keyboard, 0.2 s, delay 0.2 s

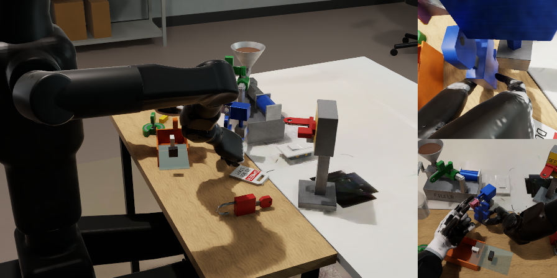R 47 737 1297, -14 68 72, 96 27 -6, 22, tips 14 90 169, 14 129 188, 6 91 124, -9 97 116, -31 110 118. L -35 545 1303, 62 -65 -44, 78 54 31, 74, tips -14 78 165, -14 168 169, -3 111 116, 11 112 111, 34 113 109. Camera 768, 0 48 88, 100 0 0

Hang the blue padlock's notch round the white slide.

R> a6 s15 x22 L> z4
